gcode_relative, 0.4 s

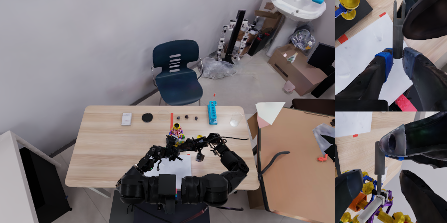R 272 -46 184, -10 88 -47, -18 45 87, 36. L 249 -25 174, 28 -54 -79, -56 -76 33, 10. Camera -139 9 1249, 53 2 -85, 1 -100 -2

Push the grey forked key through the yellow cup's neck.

T1 G91 G1 X-0.6 Y4.1 Z-2.4 A0.1 B-0.1 C0.0 S0.0
T2 G91 G1 X0.0 Y0.0 Z0.0 A0.0 B0.0 C0.0 S0.0
